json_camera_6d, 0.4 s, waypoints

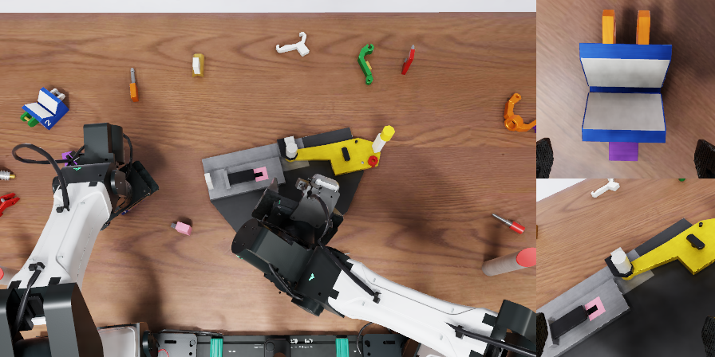R 53 27 789, 8 -64 77, 92 35 19, 94. L -282 38 874, -16 12 98, 78 -59 20, 86. Camera 908, 0 -32 -95
{"right": {"position": [0.053, 0.027, 0.789], "rotation": [0.394, -0.686, -0.612, 0.915, 0.353, 0.193], "gripper": 0.094}, "left": {"position": [-0.282, 0.038, 0.874], "rotation": [-0.606, -0.795, -0.002, 0.779, -0.594, 0.203], "gripper": 0.086}}

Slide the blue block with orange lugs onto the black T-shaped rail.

{"right": {"position": [0.053, 0.027, 0.789], "rotation": [0.394, -0.687, -0.611, 0.915, 0.354, 0.192], "gripper": 0.095}, "left": {"position": [-0.286, 0.043, 0.903], "rotation": [-0.595, -0.804, 0.008, 0.787, -0.580, 0.211], "gripper": 0.085}}
